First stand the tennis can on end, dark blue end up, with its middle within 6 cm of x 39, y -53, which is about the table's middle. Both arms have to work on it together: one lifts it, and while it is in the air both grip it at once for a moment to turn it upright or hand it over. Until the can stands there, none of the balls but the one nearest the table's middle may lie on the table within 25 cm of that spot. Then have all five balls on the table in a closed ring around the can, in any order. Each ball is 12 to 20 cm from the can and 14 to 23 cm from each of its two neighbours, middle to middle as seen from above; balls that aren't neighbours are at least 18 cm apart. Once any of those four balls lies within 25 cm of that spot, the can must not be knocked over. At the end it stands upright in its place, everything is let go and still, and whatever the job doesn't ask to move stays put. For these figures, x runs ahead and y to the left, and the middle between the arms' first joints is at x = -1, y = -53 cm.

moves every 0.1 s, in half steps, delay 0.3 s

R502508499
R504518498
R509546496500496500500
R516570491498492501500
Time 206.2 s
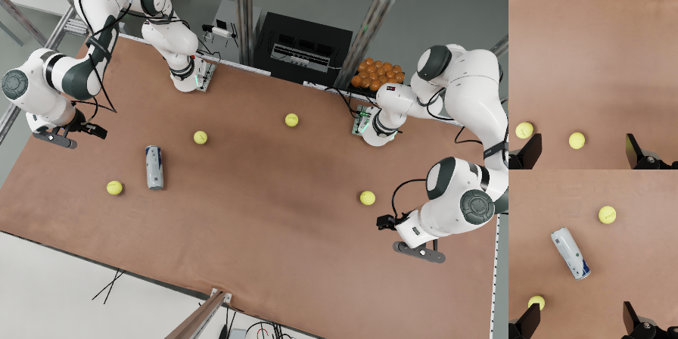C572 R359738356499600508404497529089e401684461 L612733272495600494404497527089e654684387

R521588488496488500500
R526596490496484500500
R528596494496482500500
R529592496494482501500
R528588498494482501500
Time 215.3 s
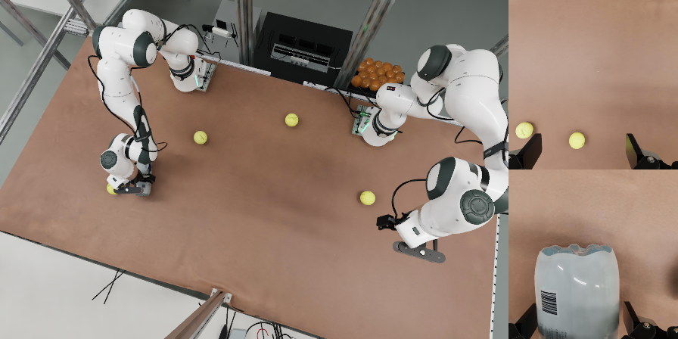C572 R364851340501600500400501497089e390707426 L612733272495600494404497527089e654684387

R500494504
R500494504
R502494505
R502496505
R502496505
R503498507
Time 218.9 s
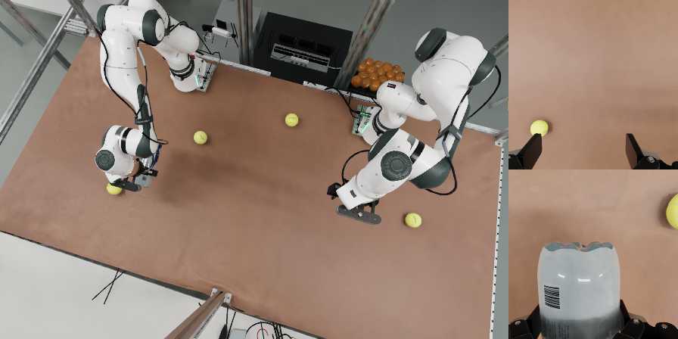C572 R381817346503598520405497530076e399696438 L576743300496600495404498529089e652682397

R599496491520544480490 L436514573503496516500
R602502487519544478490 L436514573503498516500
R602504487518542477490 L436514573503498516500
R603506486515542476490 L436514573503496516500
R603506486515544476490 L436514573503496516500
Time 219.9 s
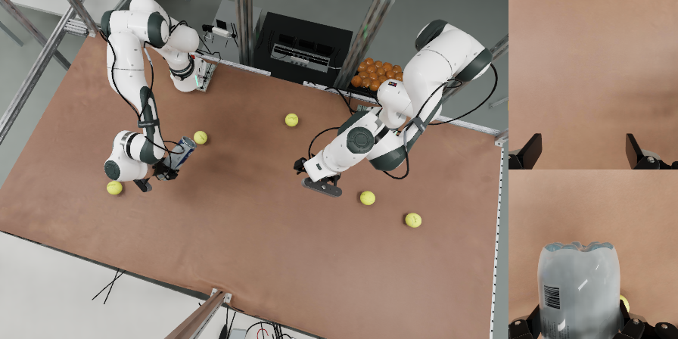C572 R413812351534588533434497575076e402697435 L548751324480598501406481529089e652682402

R602508498509544472490 L437514570503496516500
R601506496505546472490 L436514568503496516500
R599504497503548472490 L436516568505496515500
R597500500501548473490 L436518566505496515500
R593496502502548475490 L432522564506498517500
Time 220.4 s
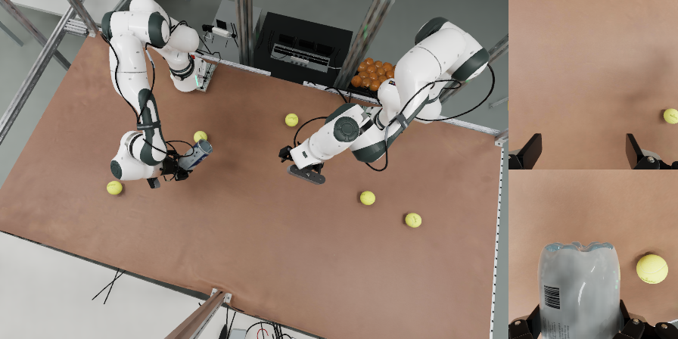C572 R431813353555578530455497589076e402697435 L534754336471596503409471529089e651682404

R591492503500550476490 L429526561506498517500
R589492504500550476490 L425530558507498516500
R588492504497550475490 L424534556507498515500
R585492503496550477490 L422536555507498515500
R583494504495548478490 L421540553507496516500
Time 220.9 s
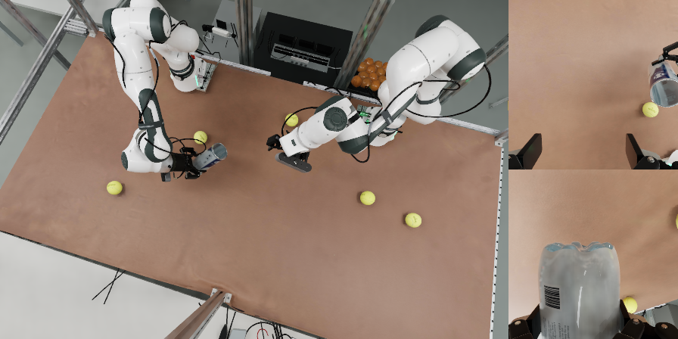C572 R449814354573566516481497598076e404695438 L522758348462592505412462528089e649682404

R579496504491544480490 L421542553507496516500
R552496503491530489490 L444530536507496510500
R545498502490526493490 L450530531506498508500
R541494494490524493490 L454526525506498508500
R542494492489522494490 L453526523504498509500
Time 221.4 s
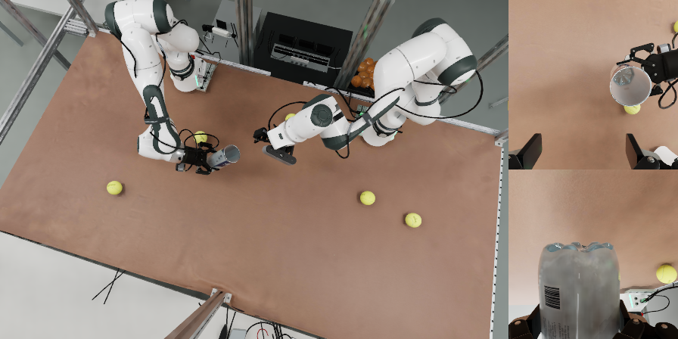C572 R466814357584554497506496600076e407692443 L509766358455589508415454527089e645683401

R528496494490516498490 L463518519505498506500
R523498492491512500490 L468520517504496505500
R519496489491510500490 L471518513503496503500
R518496487489510500490 L472516511
R519496489490510502490 L473514508
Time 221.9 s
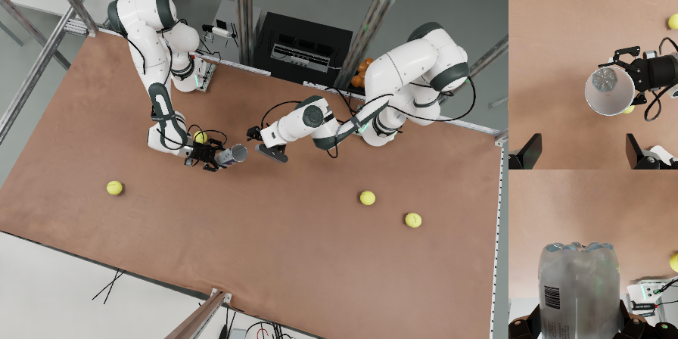C572 R474814358586551490514495599076e409691444 L503771361453588509417452527089e641684398

R517498490490510502490 L474512505
R516498491490510502490 L476512504
R513496490490508502490 L475510503
R513496490492508501490 L475510503
R508496488492508501490 L477506502
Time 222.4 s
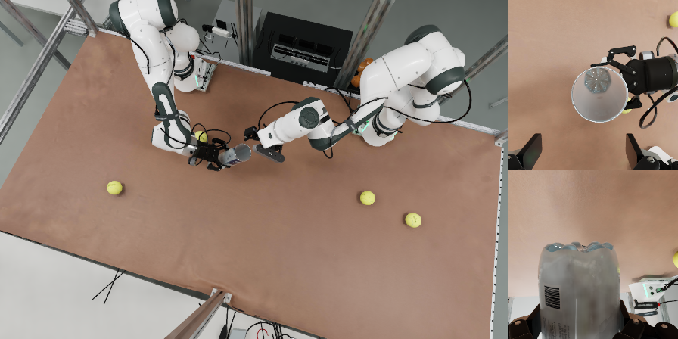C572 R478814358586550489516496599076e410691444 L501775363452587510417451525089e638685396

R503496488492508501490 L480502500
R501496487492508501490 L484498498
R498496486492510501490 L486496498
R498496486492510501490 L486494498
R498498486490508502490 L488496499
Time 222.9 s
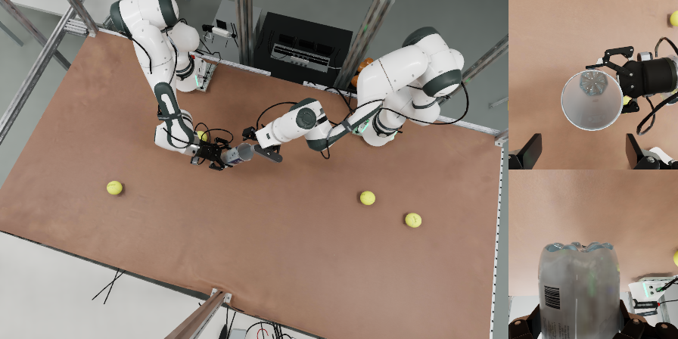C572 R480813359586550489515496599076e411691445 L499777364452587511417451525089e637686395

R499498492493506503490 L491498500
R498496495496504502490 L495500498
R498496496
R499496498
hold
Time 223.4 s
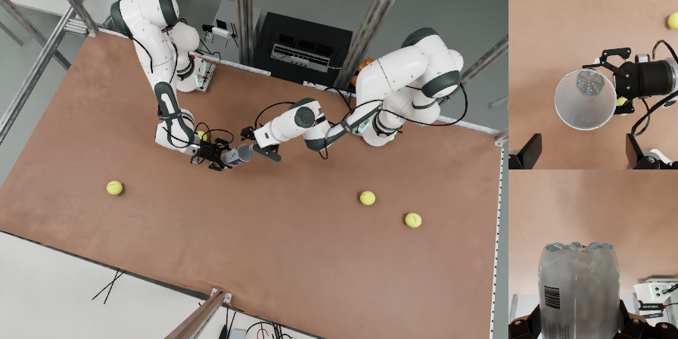C572 R480814357585550484519499598076e411690445 L497776364451587510417451525089e636686394

hold
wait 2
L494516501
L484532503
L471550498
L465558496
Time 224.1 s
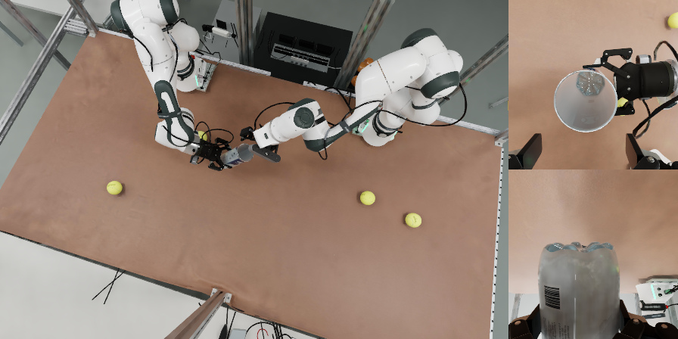C572 R480813357585550484519499598076e411690446 L497776363451587510417451525089e635687393

L464556492501500502500
L470540492
L477522482
L482510475
L487502471
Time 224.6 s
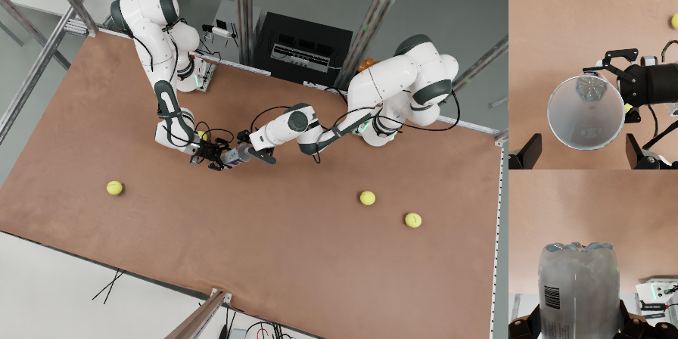C572 R480813357585550484519499598076e411690446 L492785363451587509417450525089e631689389

L489502472
L493504475
L495506478
L495506478
L495506480
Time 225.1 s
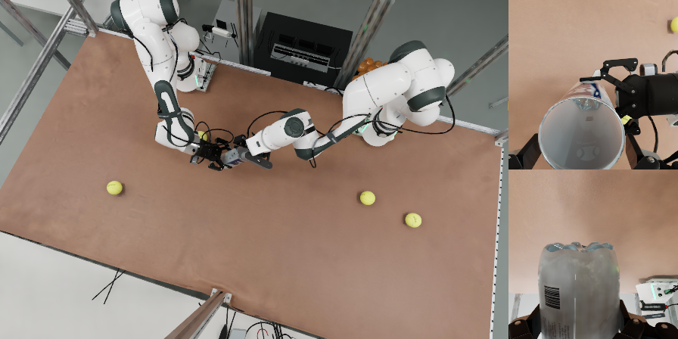C572 R480813357585550484519499598076e411690446 L489786359450586509417449524089e628691385

L498504486
L502504490
L504504494
L505502496
L506502495
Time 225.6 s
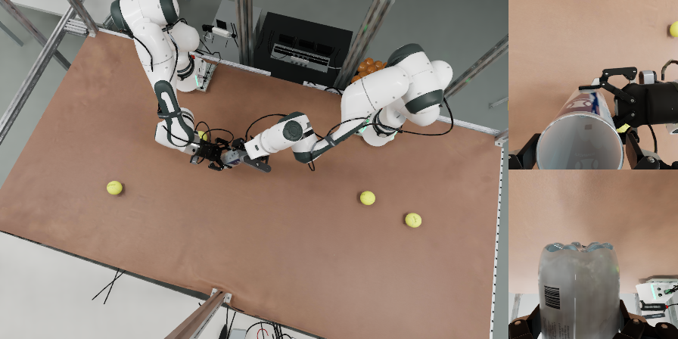C572 R480813357585550484519499598076e411690446 L488787356449586508417449524089e626692384

L506502495
L505502496
L504502498
hold
hold
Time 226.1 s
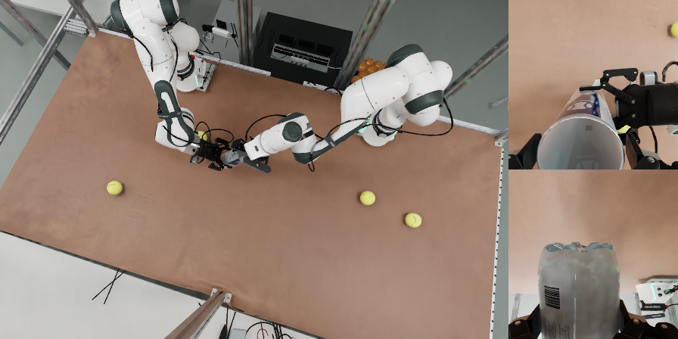C572 R480813357585550484519499598076e411690446 L488787356450586509417450524089e626693384

hold
hold
hold
L500500500500500500460
L500500500500500500460
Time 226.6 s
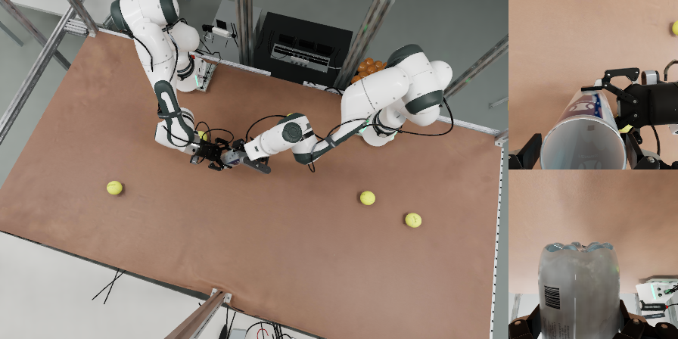C572 R480813357585550484519499598076e411690446 L489787356451587509417450525089e626693384

L500500500501500502460
L500500500501500502460
L500500500501500502460
L500500500501500502460
hold
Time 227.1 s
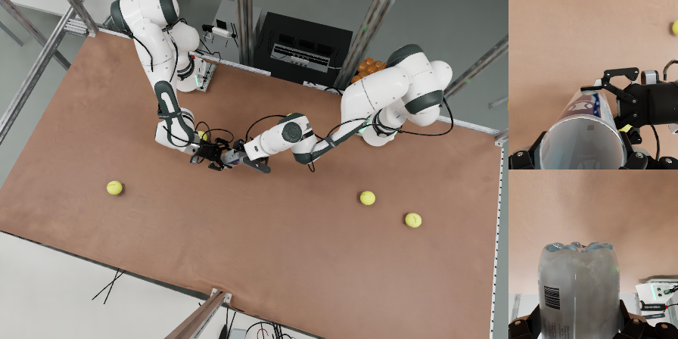C572 R480813357585550484519499598076e411690446 L488787356451587509417450525076e626693384

hold
hold
hold
hold
hold
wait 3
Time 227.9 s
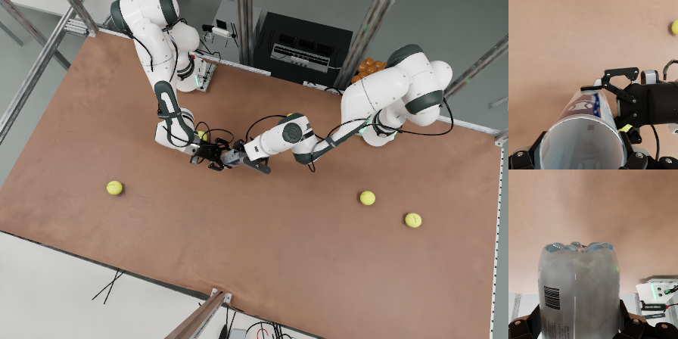C572 R480813357585550484519499598076e411690446 L488787355451586509417450525076e626693384

R500500500500500500514
R500500500500500500513
R500500500500500500513
R500500500500500500509
R476488506
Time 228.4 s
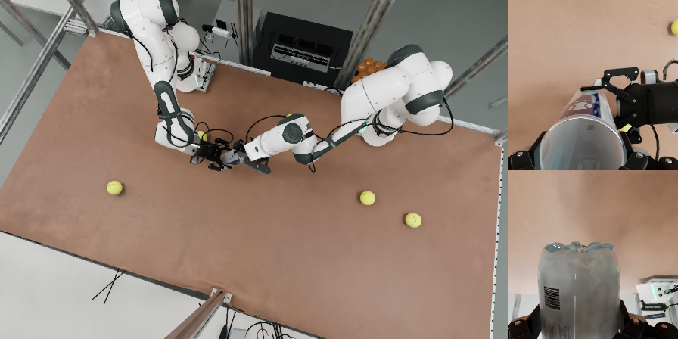C572 R480813357585550484519499598079e411690446 L488787355450586509417450525076e626693384

R455478512
R430464516
R412452524
R410450534504498514500 L511504500500500491490
R414454543510496522500 L521508497499500487490
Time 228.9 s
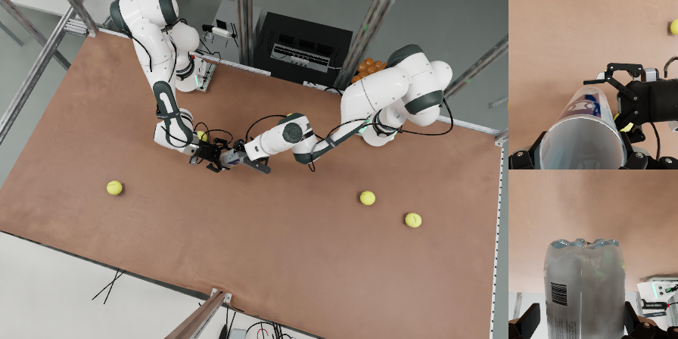C572 R477812356586549483520500598088e411690447 L488787356450586509418449525076e626693384

R423466557516494535500 L536516492496500476490
R428478565520492544500 L549522482492498464490
R428496570521492552500 L555524475490498458490
R427510568521494556500 L551522473489498457490
R432522568519494557500 L548526474487498456490
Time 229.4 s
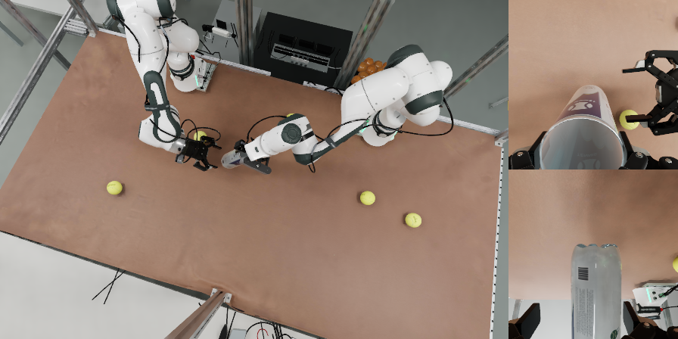C572 R463806359580559489515497599088e409686454 L492791356457590510414456526076e626693384

R438532567518492555500 L543532474487498456490
R445538567517490556500 L534542474487498456490
R448542565517488556500 L527550472487496456490
R452542563514486555500 L516562473488496464490
R453542561511482554500 L507570473489496472490
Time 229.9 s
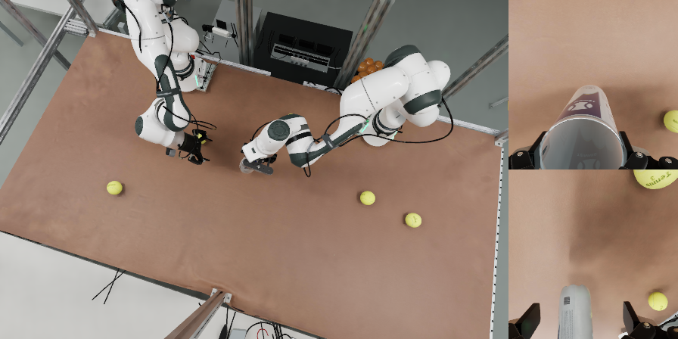C572 R452811369557582505509487599088e411684461 L504796354483598506406482529076e623694383

R454544558509480553500 L499556474490496483490
R455546555506476552500 L499536474491496489490
R457550555504472549500 L498516477490498493490
R458552552503468545500 L498504477489498494490
R459554549501466537500 L498502477489498496490
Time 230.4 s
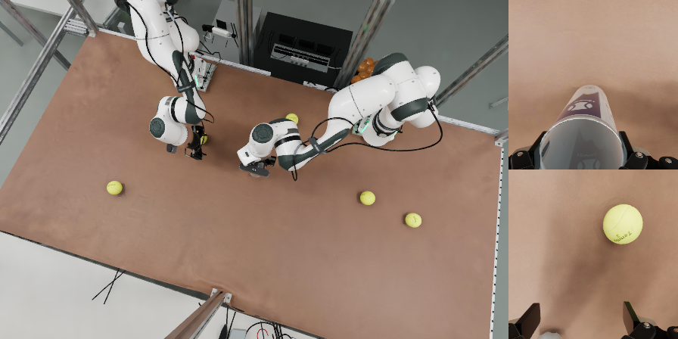C572 R444819379526594520500479598088e412684461 L506808354498600505404496529076e617699381

R461552544500466529500 L498504477489498496490
R466544537496470521500 L499504478489498496490
R471538533496478515500 L497506479489498496490
R474530529496486511500 L497506479489498496490
R476526524494490507500 L497506479489498496490
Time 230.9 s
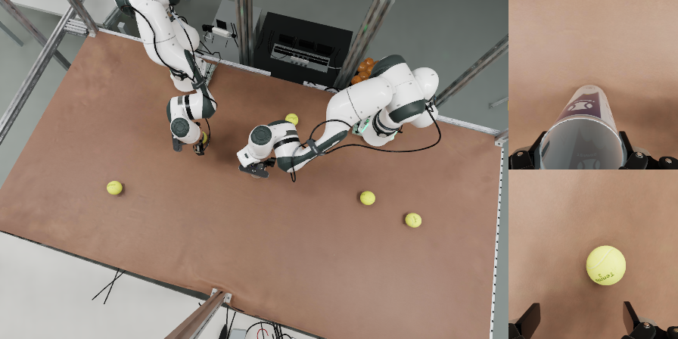C572 R437827388501597526484475595088e414684460 L506809353498600505404497529076e616700380

R479522521496492506500 L496506477489498496490
R478520519495492504500 L496506477489498496490
R480518518495492504500 L496506482492498497490
R479518516495492504500 L497506484492498497490
R477518517495492504500 L499506483494498496490
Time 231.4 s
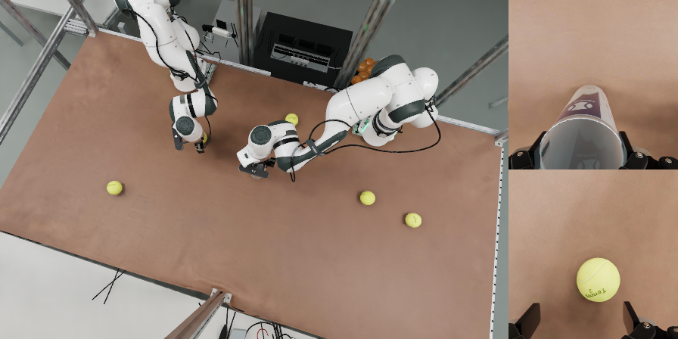C572 R435831391497597526480474594088e414685459 L506809353499600503404498529076e616700380

R479514512495492504500 L498506486495498498490
R480510509495494504500 L500506491
R483506506495494504500 L501506493
R482504504495496504500 L504506494
R484504503495496504500 L505506496
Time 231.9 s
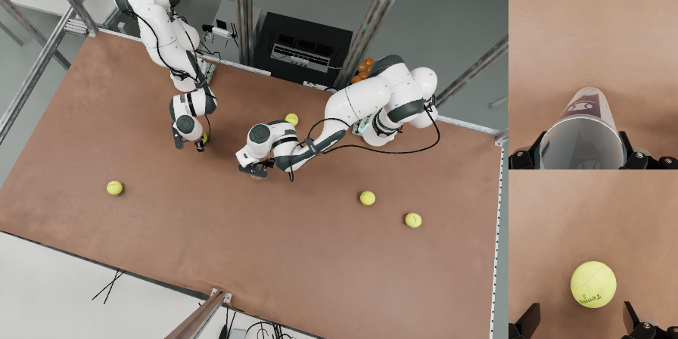C572 R434833393496597526478474594088e414685459 L506809351499600501404499528076e615701380

R484504503495496504500 L505506498
R485504505 L506506499
R489502505 L506506499
R495498504 L506506499
R499494503 L506506499
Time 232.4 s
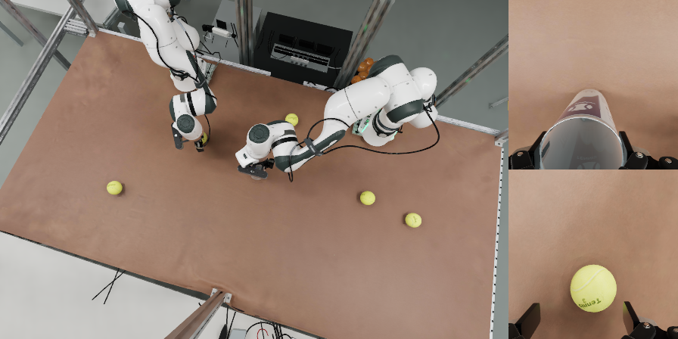C572 R433834394495597524477475594088e414685459 L505809351499600500404499528076e615701380

R503492501 L506506499
R500492500 L506506499
R500492500 L504506500
R498494501 L504506500
R499496503 L504506500
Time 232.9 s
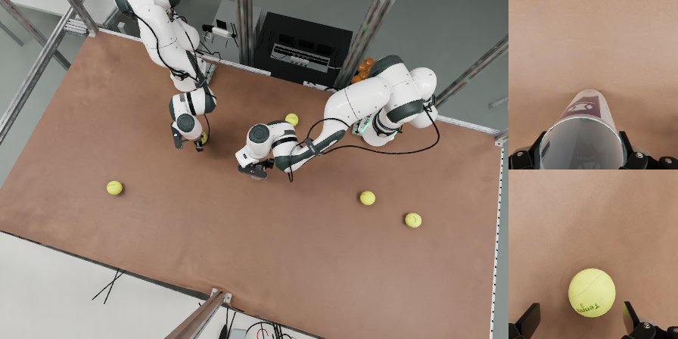C572 R432835394494597524476476594088e414685459 L505809351499600500404499528076e615701380

R499498503 L504506500
L504506500
L504506500
L505506502
R499514513 L503504501501500497514
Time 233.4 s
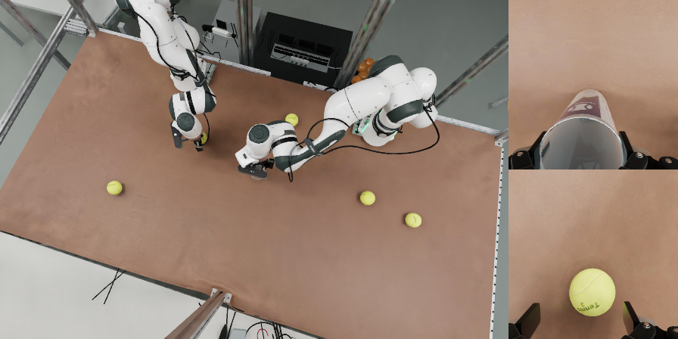C572 R432834394494597523476476594088e414684460 L505809351499600500404499528076e615701380

R499526522 L500502500501500497513
R499538527 L500486500501500497513
R500546524 L499468503501500497508
R501554517 L498440505
R502556510 L497424508
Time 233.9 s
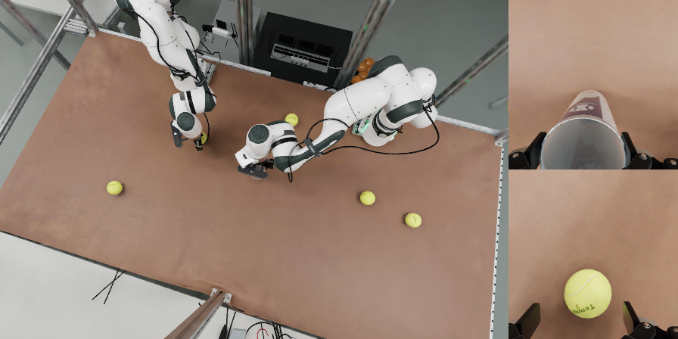C572 R431836397494597524477475594088e414684460 L505810350500600500404500528089e614701380

R504558505 L500420511
R506550499 L504430514
R508548499 L508436518
R507544497 L511444519
R507542497 L512448521
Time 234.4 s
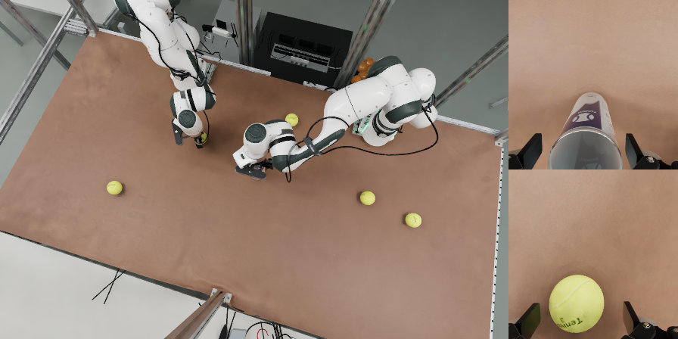C572 R430842400493597523477476594088e414685458 L504803348501600499404501527089e614701380

R508538499 L510450522
R508538499 L510450522
R508536499 L510452522
R506536499 L510452522
R507532497 L509456525505502502500
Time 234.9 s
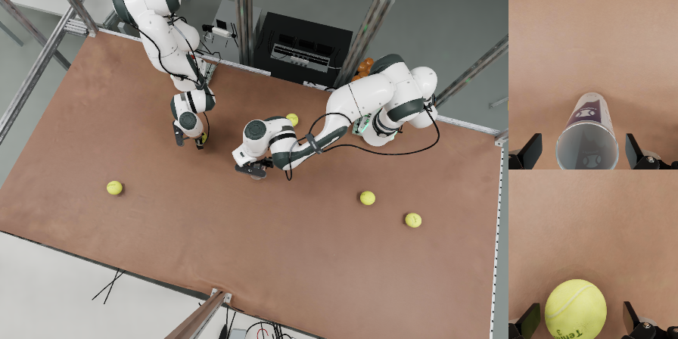C572 R430846401493597523477476594088e413687454 L504798348501600498404502527089e615700381

R507528497 L509462525505502502500
R506524495 L510466526505502502500
R508522494 L510470526505502502500
R508520494 L510472526505502502500
R508520494 L510472526505502502500
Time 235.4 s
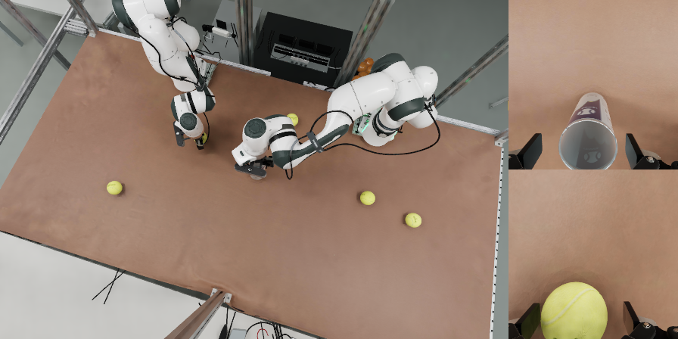C572 R430848402493597523477476594088e413688451 L504795347501600498404502527089e616700382

R506518495 L510472526505502502500
R505514496 L511474524505502502500
R504508494 L510482517505502502500
R503502492 L509492511
R501498493 L509502505
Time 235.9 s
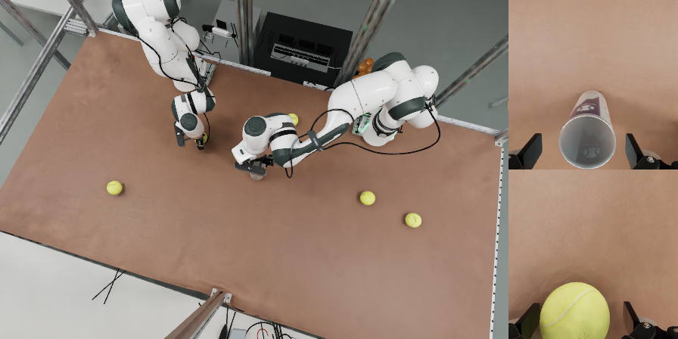C572 R431851402494597523477476594088e413688450 L504792349501600498404501527089e616699382

R500496496 L506508499
R499496498 L501508497
R499496503 L497504497
R497496503 L493500499
R497496503 L491500500
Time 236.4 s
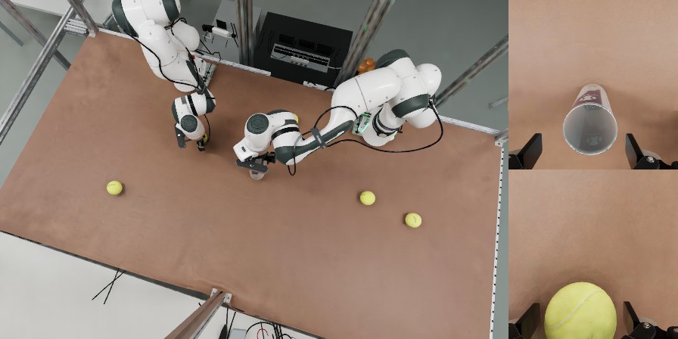C572 R431851400494597523477476594088e413689448 L506791351501600500404501528088e618697383

R497496503 L493500499
R497496503 L495500498
R497496503
R497496503
R499496503
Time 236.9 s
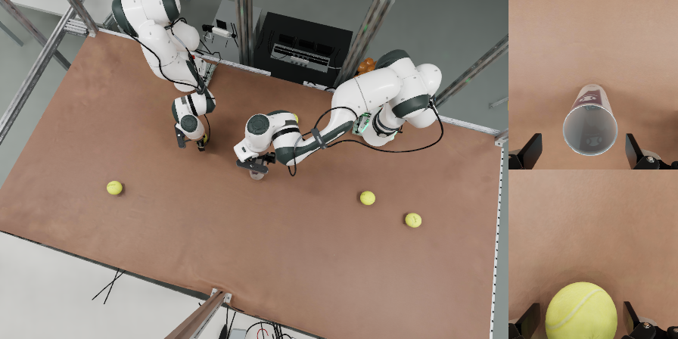C572 R431851400494597523477476594088e413689448 L505791351500600500404500528088e618697383

hold
hold
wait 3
R500498500500500500460 L524504494
R500498500500500500460 L547506488
R500498500500500500460 L574508484502500499500
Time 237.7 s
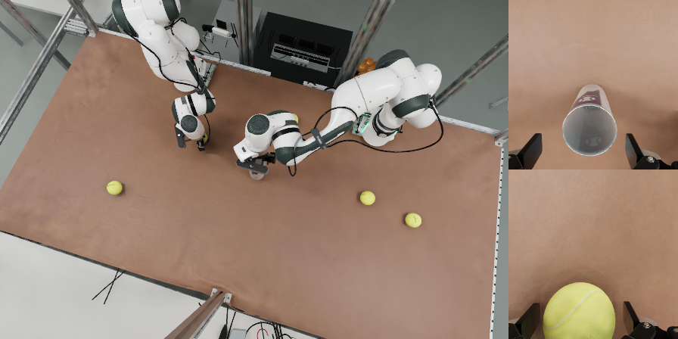C572 R431851401494597524477476594088e413689448 L505791351500600500404500528088e619697383

R500498500500500500460 L597504481
R500494500500500500460 L590498486502500499500
R500490500500500500460 L577494491
R502476499500500500460 L581496494500500500500
R505464498 L589500493502500499500
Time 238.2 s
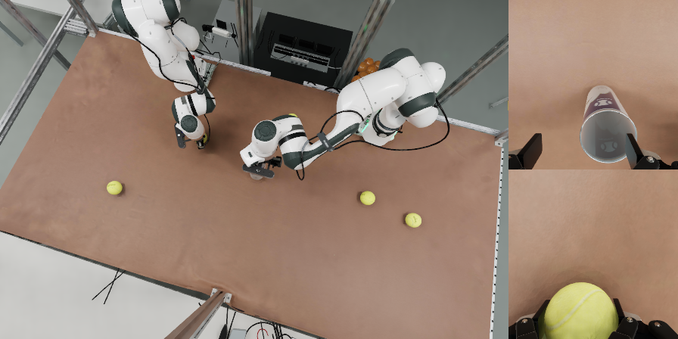C572 R431851401494597524477475594068e413689449 L514794347501600502404500528088e623694383

R515454489 L600506488
R528450483 L608506482503500501500
R541458475496500495490 L610508481503500501500
R550466471495500494490 L610506481503500501500
R555478471492502493490 L609508484502498499500
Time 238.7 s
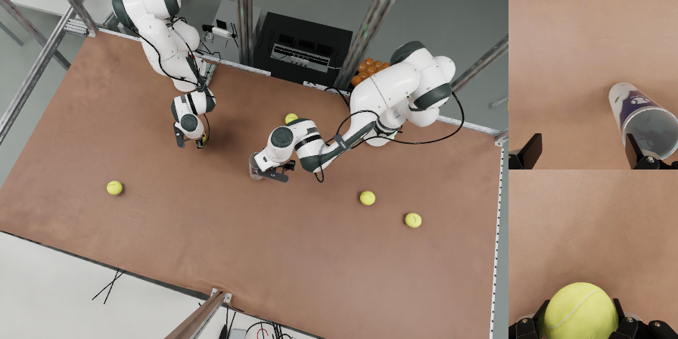C572 R431845399492597524477475594068e413687452 L528795344501600504404500528088e631689387

R559486469491502491490 L607508485502498499500
R560492467491504491490 L604510484504500498500
R561494464490504492490 L604510484
R563498460489504490490 L602510483503500501500
R564504458487504491490 L600512483503500501500
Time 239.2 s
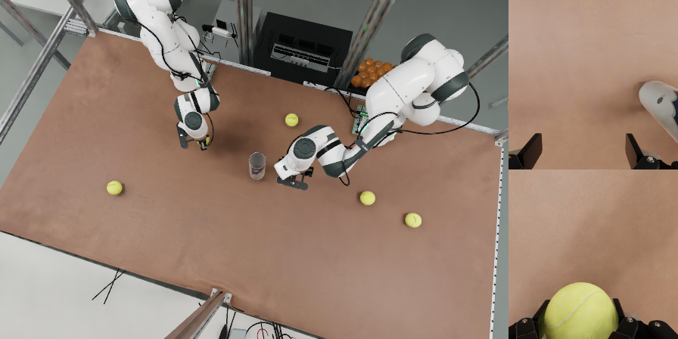C572 R438840393492598518475480595068e415686456 L547799339502600508404500528088e640686391

R564508456487504491490 L600512483
R564514456489504490490 L598514484503500501500
R563518454490502492490 L598514484503500501500
R564524452490502492490 L596516485504500500500
R563528450490500492490 L596516483
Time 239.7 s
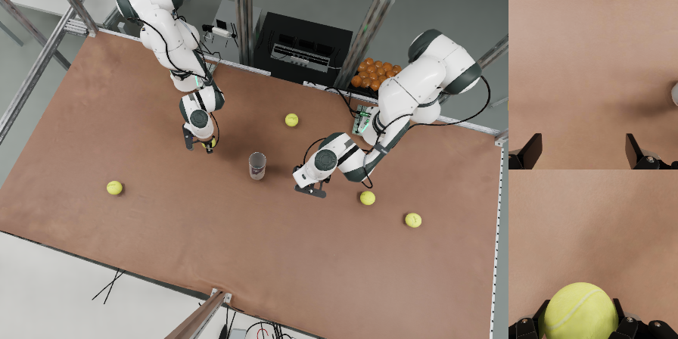C572 R446837387495599511476488596068e416686455 L565803334503599511404500528088e646684394

R563532450490500492490 L593516482503500503500
R563534450490500492490 L593516482503500503500
R560536449490500493490 L593516482
R558538450493500494490 L591516483503500501500
R558542448495502494490 L592516485503500501500
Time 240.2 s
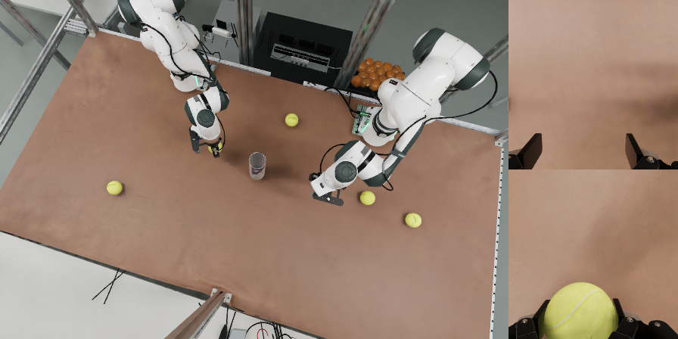C572 R455837380497600504476496597068e418688452 L582808329504599514404500528088e650683395

R554548449498502495490 L591516483504500500500
R552556450 L591516483
R544568456 L592516480502502499500
R537576461 L592516480502502499500
R528570470 L593518478
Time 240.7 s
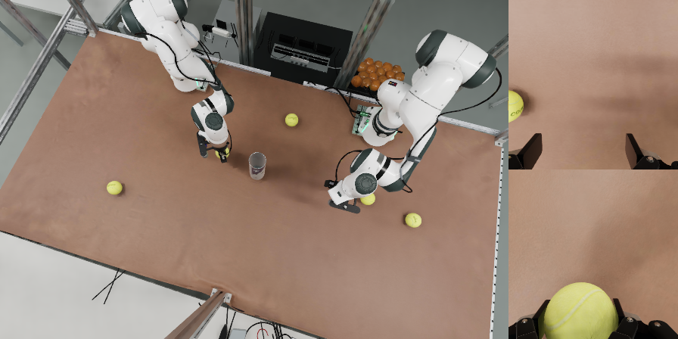C572 R464839373498600500476499597068e420691445 L599813324504598519404499527088e653683395

R519560478 L595520477501502497500
R514548483 L596524474
R511538486 L596528474502504495500
R510534489 L595536472502504495500
R510532489 L592542471504504494500
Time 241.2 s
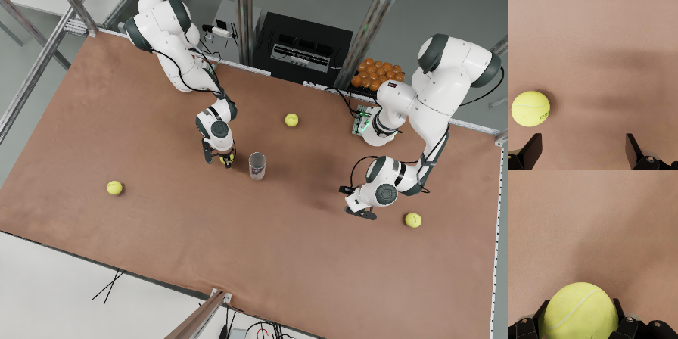C572 R467846370498600501476499597068e422696438 L615818320502598521403496526088e655683393

R510532489 L566534477501504493500
R508532490 L559538480501504493500
R508534490 L551538481501506493500
R508534490 L551538481501506493500
R510534489 L541530484500506496500
